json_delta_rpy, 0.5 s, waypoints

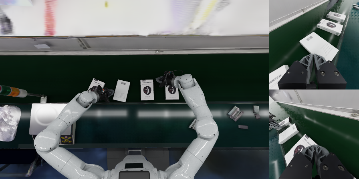R 577 -173 80, 29 64 -71, 65 -68 -34, 0. L 492 164 57, 33 -60 -73, -85 -52 5, 0. Camera 301 -5 1221, 17 0 -98, 0 -100 0

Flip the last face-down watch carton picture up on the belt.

{"right": {"position": {"x": 0.0, "y": 0.1, "z": -0.1}}, "left": {"position": {"x": -36.3, "y": 14.5, "z": -4.4}, "rotation": {"roll": -1.0, "pitch": 0.5, "yaw": -2.5}}}
